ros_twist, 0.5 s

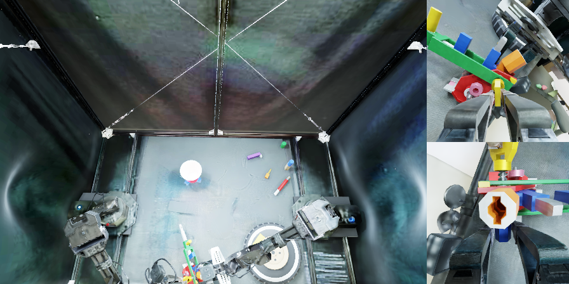R -242 37 59, -23 63 -74, 94 34 0, 20. L -274 122 100, 30 -83 -47, -62 -54 57, 6. Camera -213 27 1238, 44 -1 -90, 1 -100 2

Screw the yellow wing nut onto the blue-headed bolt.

right_twist: {linear: {x: 0.000, y: 0.000, z: 0.000}, angular: {x: 0.00, y: 0.00, z: 0.00}}
right_gripper: {position: 0.007}
left_twist: {linear: {x: 0.003, y: -0.005, z: -0.002}, angular: {x: 0.00, y: -0.01, z: 0.00}}
left_gripper: {position: 0.000}
